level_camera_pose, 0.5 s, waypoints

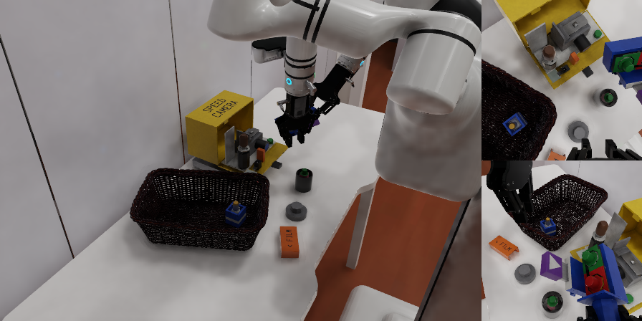R 186 545 979, -57 77 -30, -55 -9 83, 28. L 121 517 804, 4 98 17, 93 -10 37, 23. Camera 731, 0 58 81, 100 0 0
R547636495443577470445491583028 L530629451504598517593490537023

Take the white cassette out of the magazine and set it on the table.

R547636495443577470445491583000 L534622473498600510585497552022
